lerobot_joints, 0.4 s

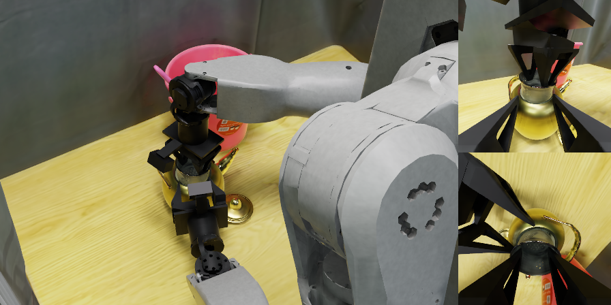R joints -35 -10 63 83 53 -40 89, 487 124 114, 0 6 -100, 96 30 1, 45. L joints -26 9 -6 -98 4 -16 13, 452 143 97, 93 -37 -5, -37 -93 0, 59. Camera -176 465 1014, 55 -35 -76, -54 -84 0
{"right_j1.pos": -35.1, "right_j2.pos": -10.0, "right_j3.pos": 63.0, "right_j4.pos": 82.5, "right_j5.pos": 53.2, "right_j6.pos": -40.4, "right_j7.pos": 89.0, "right_grip.pos": 50, "left_j1.pos": -26.1, "left_j2.pos": 9.0, "left_j3.pos": -6.3, "left_j4.pos": -97.7, "left_j5.pos": 4.4, "left_j6.pos": -16.5, "left_j7.pos": 13.1, "left_grip.pos": 65}

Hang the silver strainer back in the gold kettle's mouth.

{"right_j1.pos": -35.9, "right_j2.pos": -9.6, "right_j3.pos": 63.7, "right_j4.pos": 81.6, "right_j5.pos": 53.3, "right_j6.pos": -41.0, "right_j7.pos": 89.5, "right_grip.pos": 72, "left_j1.pos": -26.1, "left_j2.pos": 9.0, "left_j3.pos": -6.3, "left_j4.pos": -97.7, "left_j5.pos": 4.4, "left_j6.pos": -16.5, "left_j7.pos": 13.1, "left_grip.pos": 67}
